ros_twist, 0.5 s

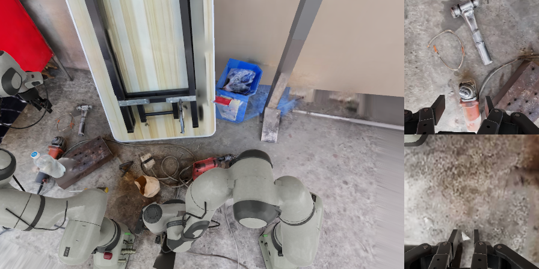R 34 158 13, 1 5 -100, 98 -20 0, 25. L 562 773 274, 0 0 -100, -29 -96 0, 60. Camera -159 -46 1240, 51 2 -86, 1 -100 -1

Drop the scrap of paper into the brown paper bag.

right_twist: {linear: {x: 0.001, y: 0.000, z: 0.000}, angular: {x: 0.00, y: 0.00, z: 0.00}}
right_gripper: {position: 0.000}
left_twist: {linear: {x: 0.000, y: 0.000, z: 0.000}, angular: {x: 0.00, y: 0.00, z: 0.00}}
left_gripper: {position: 0.060}
